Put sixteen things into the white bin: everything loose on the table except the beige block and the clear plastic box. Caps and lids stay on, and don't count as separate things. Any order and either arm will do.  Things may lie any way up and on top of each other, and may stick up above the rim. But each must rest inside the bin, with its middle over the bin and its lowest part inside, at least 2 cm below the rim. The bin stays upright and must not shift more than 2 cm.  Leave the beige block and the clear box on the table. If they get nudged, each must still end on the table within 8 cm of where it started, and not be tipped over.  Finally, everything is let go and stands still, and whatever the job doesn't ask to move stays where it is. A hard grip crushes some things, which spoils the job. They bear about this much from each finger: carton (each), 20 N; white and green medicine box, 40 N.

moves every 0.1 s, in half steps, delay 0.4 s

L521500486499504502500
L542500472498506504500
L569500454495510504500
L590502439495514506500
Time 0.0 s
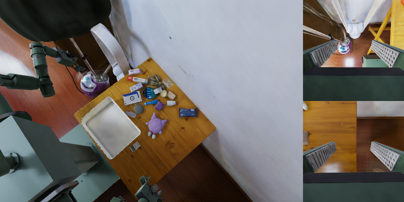C574 R509793217523595521564502423086e477781180 L390790396526595520562500421086e342775364

L598500433495514509500
L600500432495514509500
L600500432496516507500
L598500432495516509500
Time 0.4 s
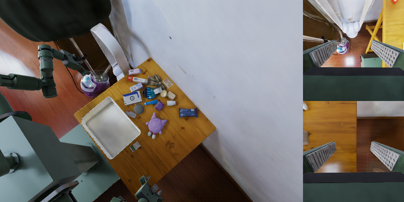C574 R509793217522595521564502423086e477781180 L402790388524596516557500418086e350773362

L598500432495516509500
L600498432495514509500
L598498432495514509500
L598498432496516507500
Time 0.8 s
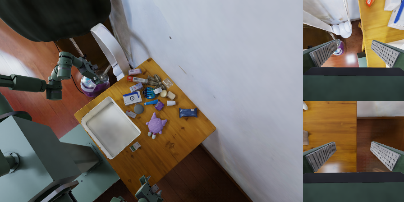C574 R509793217522595521564502423086e477781180 L427791371518598509545500411086e367764356

L595500434498516508500
L594498436497514510500
L570496453498510508500
L545494469500508504500
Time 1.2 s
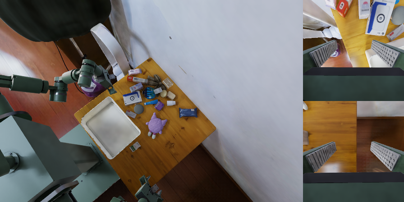C574 R509793217522595521564502423086e477781180 L446792357513599504536500407086e379753350

L523498485e512466504
L504498497e501490512
L498500504
hold
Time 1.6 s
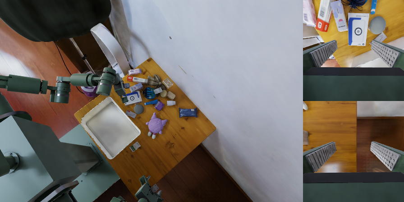C574 R509793217522595521564502423086e477781180 L464792345507600502527500404086e390737344

hold
hold
L502522501
L504546502
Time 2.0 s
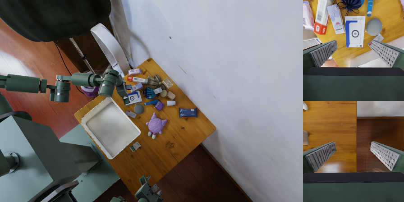C574 R509793217522595521564502423086e477781180 L465792344507600502526500403086e391734345

L502560501
L500566500
L499564502e489522512
L499562502e489518512
L498546504
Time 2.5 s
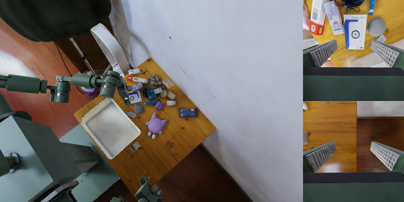C574 R509793217522595521564502423086e477781180 L466798344507600502526500403086e390736345

L500530500
L500514500500502500495
L500502500500502500495
L500500500500500500495
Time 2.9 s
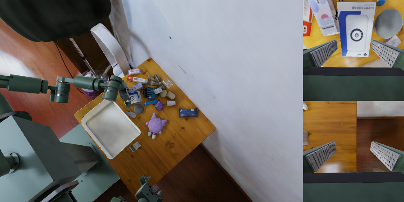C574 R509793217522595521564502423086e477781180 L466813345507600502526500403086e388741346

L500500500500500500489
L500500500500500500489
L500500500500500500489
L500500500500500500489
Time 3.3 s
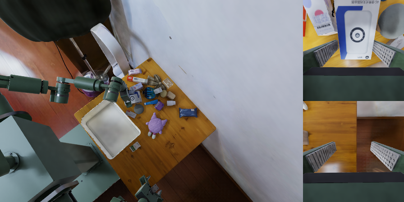C574 R509793217522595521564502423086e477781180 L467814345507600502525500403081e388742346

L500500500500500500489
L500500500500500500489
L500500500500500500495
L500500500500500500495
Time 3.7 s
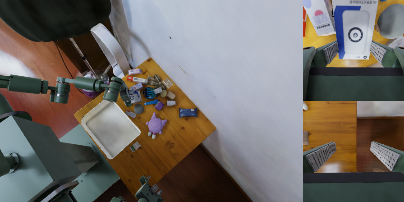C574 R509793217522595521564502423086e477781180 L467814345507600502525500403067e388742346

L500488500500500500495
L500476500500500500505
L501462498
L501454498
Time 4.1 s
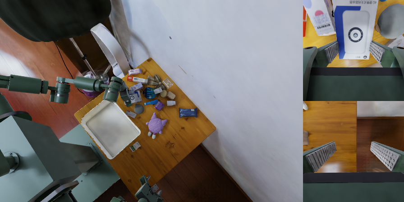C574 R509793217522595521564502423086e477781180 L467814345507600502525500403067e388742346

L502462501e505476516
L502472501e504478518
L501484503
L502496501
